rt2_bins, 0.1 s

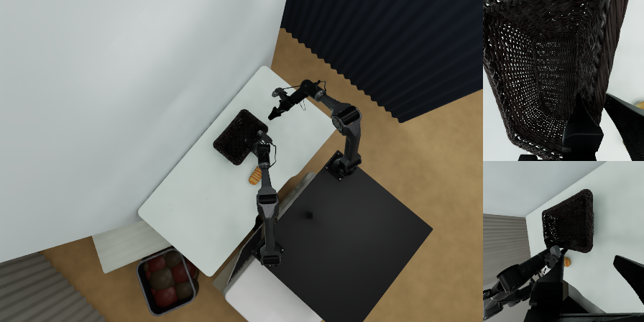R 443 -264 201, 19 69 -69, -5 -70 -71, 90. L 425 -79 73, 29 -9 -95, -96 -1 -29, 39. Camera 305 151 1414, 9 -9 -99, -75 -66 0

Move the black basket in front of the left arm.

0 128 128 128 128 128 128 25 128 128 128 128 128 127 255
